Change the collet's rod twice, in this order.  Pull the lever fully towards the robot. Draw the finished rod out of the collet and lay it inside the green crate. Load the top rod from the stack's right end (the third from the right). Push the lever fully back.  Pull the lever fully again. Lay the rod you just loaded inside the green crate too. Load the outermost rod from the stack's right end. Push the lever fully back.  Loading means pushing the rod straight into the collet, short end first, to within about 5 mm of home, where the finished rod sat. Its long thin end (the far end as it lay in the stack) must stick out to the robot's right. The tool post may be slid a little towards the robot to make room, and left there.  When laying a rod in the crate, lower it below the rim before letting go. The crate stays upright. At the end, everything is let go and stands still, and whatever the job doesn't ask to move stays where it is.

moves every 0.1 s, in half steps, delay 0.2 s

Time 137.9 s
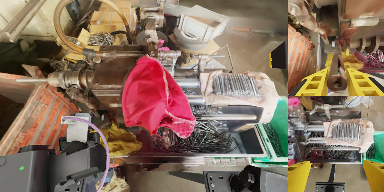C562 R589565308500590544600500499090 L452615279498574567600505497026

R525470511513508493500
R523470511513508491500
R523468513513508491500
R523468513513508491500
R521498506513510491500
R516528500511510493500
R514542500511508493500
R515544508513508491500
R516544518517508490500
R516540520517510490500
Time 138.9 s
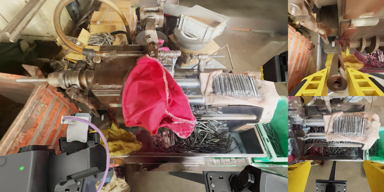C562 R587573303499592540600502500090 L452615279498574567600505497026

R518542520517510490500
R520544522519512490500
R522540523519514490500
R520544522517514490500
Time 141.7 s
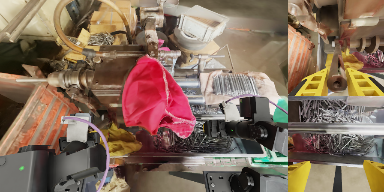C562 R575643289495594533600504503090 L452615279498574567600505497026

R529504529511516489500
R529498531511516489500
R528492533513514487500
R529490531513514487500
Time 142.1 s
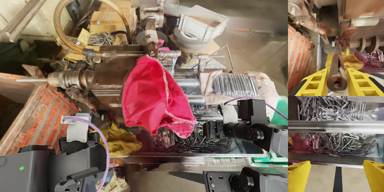C562 R575645288495594533600505503090 L452615279498574567600505497026

R531490530511514487500
R531490528511514489500
R531490528511514489500
R531490528511514489500
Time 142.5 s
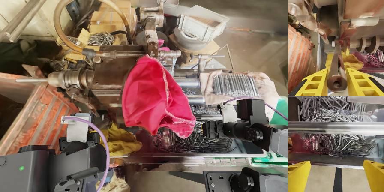C562 R575645288495594534600504503090 L452615279498574567600505497026

R529490527511514489500
R529490527511514489500
R525492525509512489500
R524492521507512491500
R524492521507512491500
R524492521507512493500
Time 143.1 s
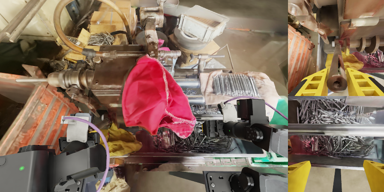C562 R576645289497593535600503503090 L452615279498574567600505497026

R524492521507512493500
R522492521507512493500
R522492521507510493500
R522492521507510493500
R522492521507510493500
R522492521507510493500
R522492521507510493500
R520494518507510493500
R514494518507508495500
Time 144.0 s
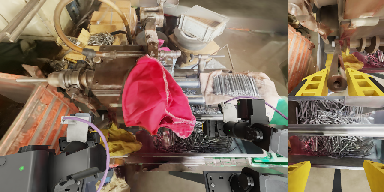C562 R576645290498593536600502502090 L452615279498574567600505497026

R508494515504506496500
R505494511
R503494508
R503494508
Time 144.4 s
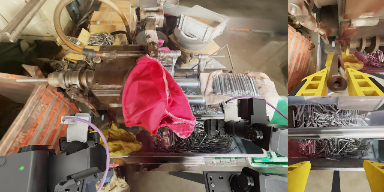C562 R578645291501593537600500498090 L452615279498574567600505497026

R503494510
R503494510
R501494510
R501494510
R503492510
R503494510
R501494510
R486512500497486508460
R473532493488474515460
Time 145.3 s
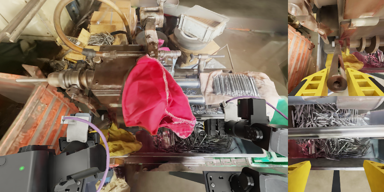C562 R578645291501593537600500498090 L452615279498574567600505497026

R458546483485462523470
R444548482487454531490
R437538487494452538495
R435534485495452542500
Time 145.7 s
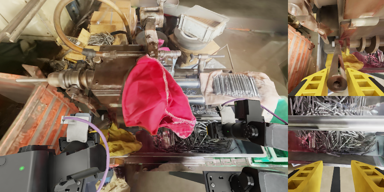C562 R575652286492596526600506507041 L452615279498574567600505497026

R433528485499454544500
R433522485503454547500
R433516487509458547500
R433512489511460549500
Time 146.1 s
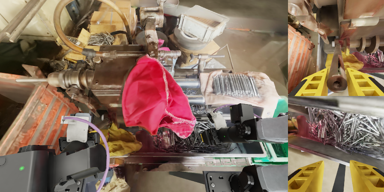C562 R568660280472595514594525524041 L452615279498574567600505497026

R435508487513464550500
R435504487514466552500
R439500487516470552500
R439498485518472552500
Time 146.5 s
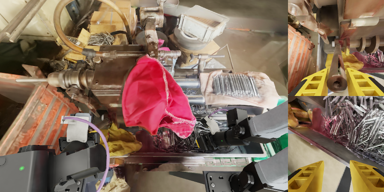C562 R562664276452587508583542537041 L452615279498574567600505497026

R443494488520476553500
R445492488522480553500
R449490492526484551500
R453490493529486549500
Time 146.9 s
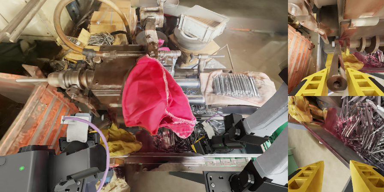C562 R557667273437578506571553546041 L452615279498574567600505497026

R456490497531488546500
R462492502531490544500
R467496508536492540500
R471500509536494536500
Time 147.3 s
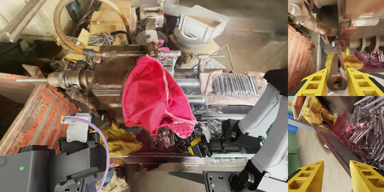C562 R552670272424564509556559558041 L452615279498574567600505497026

R478508516539494530500
R485516523541494527500
R494530534544494519500
R500540538547494511500
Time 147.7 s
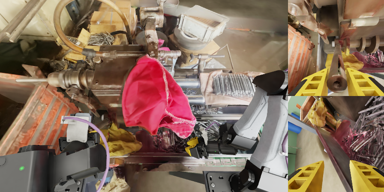C562 R550676274418555515549555568041 L452615279498574567600505497026

R497522526535496512500
R492500513523498513500
R488482503512500515500
R484478496506500517500
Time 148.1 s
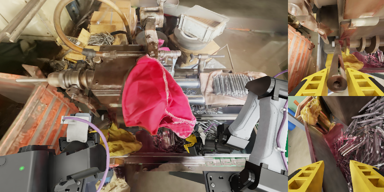C562 R552684279418553521547542577041 L452615279498574567600505497026

R485478492502500516500
R483478488500500516500
R483478488500500516500
R483478488500500516500
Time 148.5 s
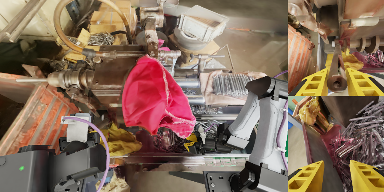C562 R553684280418552523547539579041 L452615279498574567600505497026

R483478488500500518500
R483478486498500518500
R483478486498500518500
R483478486498500518500
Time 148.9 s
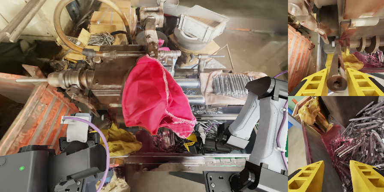C562 R553684281418552524547537580041 L452615279498574567600505497026

R481478486496502518500
R481478486496502518500
R481478486496502518500
R482478484494502517500
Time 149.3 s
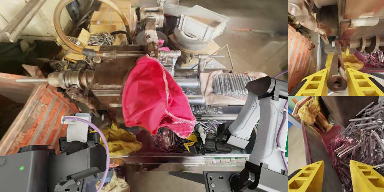C562 R553684281418552524547537580041 L452615279498574567600505497026

R482478484494502519500
R480478482494502519500
R482478482494502519500
R482478482494502519500
R482478484494502519500
R480478482494502519500
R480478482494500519500
R480478482494500519500
R480478482494500519500
R480478482494502519500
R480478482494500519500
R482480484494500517500
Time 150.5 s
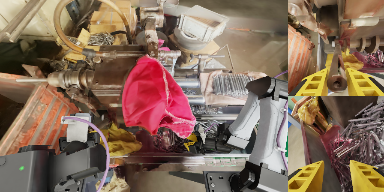C562 R553684281418552525547536581041 L452615279498574567600505497026

R484480484494500515500
R485482486494500515500
R485482486494500513500
R485482486494500513500
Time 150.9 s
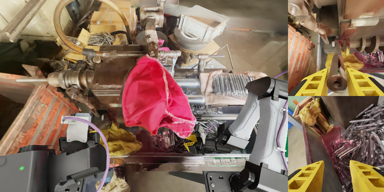C562 R552684281417551524546537581041 L452615279498574567600505497026

R485482486494502513500
R485482486494502513500
R485482486494502513500
R485482486494502513500
R485482486494502513500
R487484487492500513500
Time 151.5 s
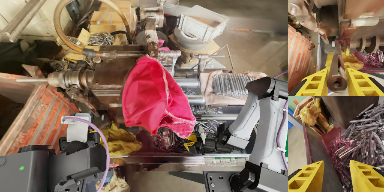C562 R552683281417550525546537581041 L452615279498574567600505497026

R490488485493500509500
R492492485493500507500
R493494489496500504500
R493496489496500504500
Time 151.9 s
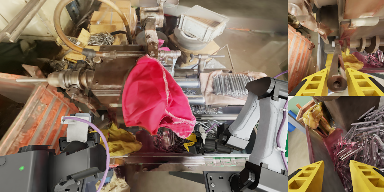C562 R551682280415547525545539580041 L452615279498574567600505497026

R495496489496500504500
R497498492
R497498492
R497498492
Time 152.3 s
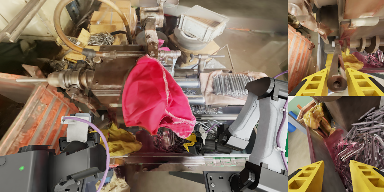C562 R551682280415546525545540580041 L452615279498574567600505497026

R497498492
R497498494
R497498494
R497498494
R497498494
R497498494
R497498494
R499506508506500501500
R500522532524498501500
R503530545534498500500
R507524547532498498500
R506510537525498497500
R505500527516500498500
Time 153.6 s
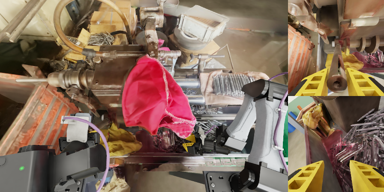C562 R551685281414544527545536582041 L452615279498574567600505497026

R504502521512500499500
R502502518508498499500
R502502514506498499500
R502502514506498499500
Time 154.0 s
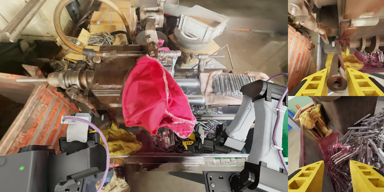C562 R551685284415542530545530584041 L452615279498574567600505497026

R502502514
R502502514
R502502514
R502502514
R502504514
R501502512
R501500508
R502500504
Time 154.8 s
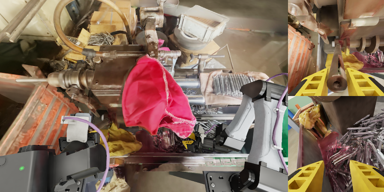C562 R551685285415542530544529585041 L452615279498574567600505497026

R502500504
R502500504
R501500506
R501500506
R501500506
R502500504
R502500504
R502500504
R506510521512500497519
R510520537525498497519
R513530548533498494511
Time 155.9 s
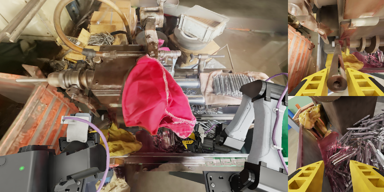C562 R551686285414542530544529585050 L452615279498574567600505497026

R513534550537496492500
R511532542537496490500
R512532540535496490500
R510530537533496490500
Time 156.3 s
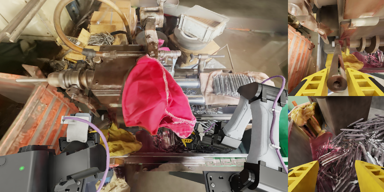C562 R553691292415539536544515588060 L452615279498574567600505497026

R510528537531496489500
R506524537527494491500
R500520534523494492500
R498514534517494494500
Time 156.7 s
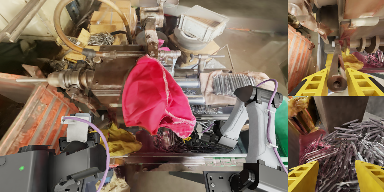C562 R555697297416538539544503590060 L452615279498574567600505497026

R497512528513496495500
R499508526508500497500
R500508520
R498508518500502500500
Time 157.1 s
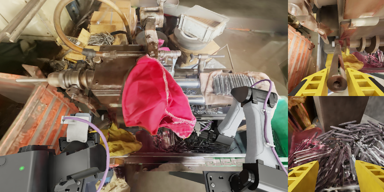C562 R554699302416537539541496591060 L452615279498574567600505497026

R498508520498504500500
R498506522496504500500
R498506520496504500500
R500508516
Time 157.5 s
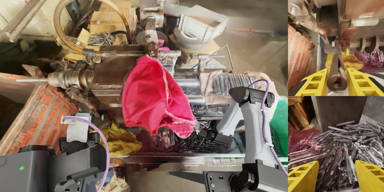C562 R554699304416537539541497591060 L452615279498574567600505497026

R503506512
R503506508
R504506504
R504506504
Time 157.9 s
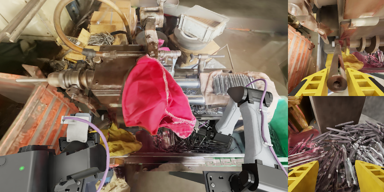C562 R553699305415536539542500591060 L452615279498574567600505497026

R504506504
R504506504
R504506504
R504506504
R504506504
R504506504
R502506504
R502506504
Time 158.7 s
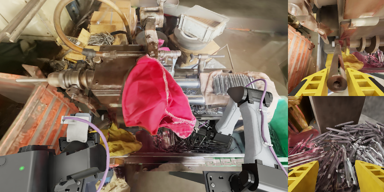C562 R553699305416536539542499591060 L452615279498574567600505497026

R504506504
R504506504
R502506502
R502504502
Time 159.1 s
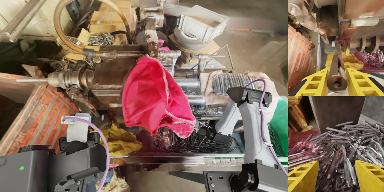C562 R553699306416536540542498591060 L452615279498574567600505497026

R502504500
R502506518501502494533
R502506534505504491533
R504506551507506489517
R508504555510508487500
R509502545507510489500
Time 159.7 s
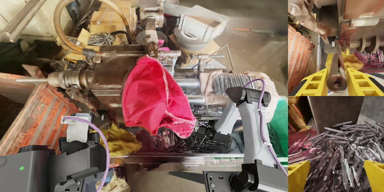C562 R553700309416537541542496591093 L452615279498574567600505497026

R511502542503512490500
R510502539501512490500
R508504539501510490500
R505502531503508492500
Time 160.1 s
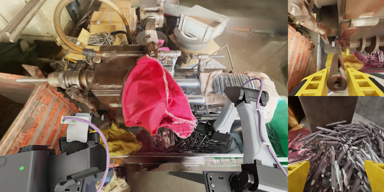C562 R554700313419539545546494589093 L452615279498574567600505497026

R504500535503506490500
R504500537505508491500
R506500541505508489500
R507498545507510489500
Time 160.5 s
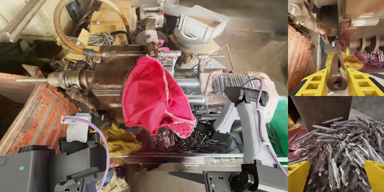C562 R555702314422543547551498586093 L452615279498574567600505497026

R507498547509508489500
R503494545511504489500
R501490544515502490500
R499488542517500492500
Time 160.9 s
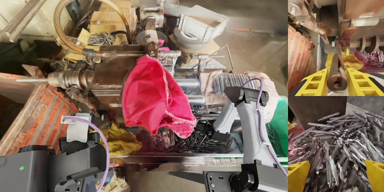C562 R557703315426546548555502583093 L452615279498574567600505497026

R497486542519498492500
R495486542519498492500
R497486542519496490500
R495486542521496490500
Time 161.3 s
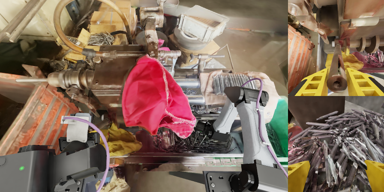C562 R557703315426547548556503583093 L452615279498574567600505497026

R495486542521496490500
R495484542521496492500
R495484542521496492500
R495484542521496492500
R495484542521496492500
R495484542521496492500
R500500500500500500500
hold
R495496491
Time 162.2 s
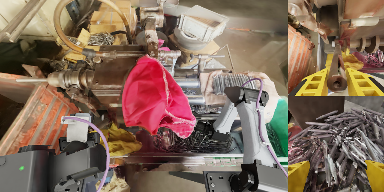C562 R557704315427548549557503582093 L452615279498574567600505497026

R495496493
R489490491508494503500
R479480486521482508500
R476474483529478511500
R478476483527478511500
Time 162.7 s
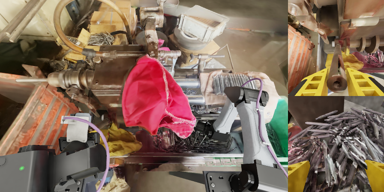C562 R557704315426547548557503582093 L452615279498574567600505497026

R483482486523484509500
R487488489519488506500
R491492491515492506500
R491492491516492504500
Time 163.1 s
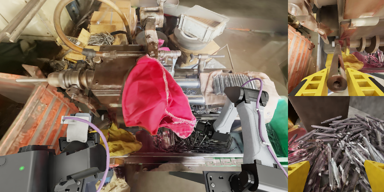C562 R555701314422542546552501586093 L452615279498574567600505497026

R493494491516492504500
R493494491516492504500
R493494493514494504500
R493496493514494504500
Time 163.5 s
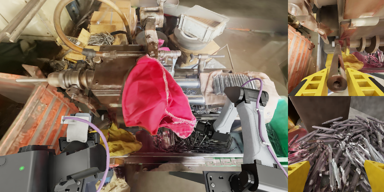C562 R555701314422541546551500586093 L452615279498574567600505497026

R495496493514494504500
R495496493514494504500
R493496493514494504500
R493496493514494504500
R495496493514494504500
R495496493514494504500
R490500483513492506500
R487502474513490506500
R487504474513490506500
R500500500500500500500
R500500500
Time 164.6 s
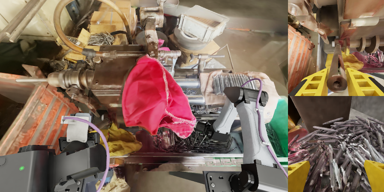C562 R555701313421541546551500586093 L452615279498575567600505497026

R505496511
R505496509
R497496492500496502500
R482492460503488508500
R476488443505484511500
R478488443503484512500
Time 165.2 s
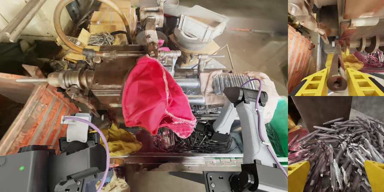C562 R554701313421541546550499587093 L452615279498575567600505497026

R481492452501488510500
R491494457497494510500
R494496459493496509500
R496496461493498509500
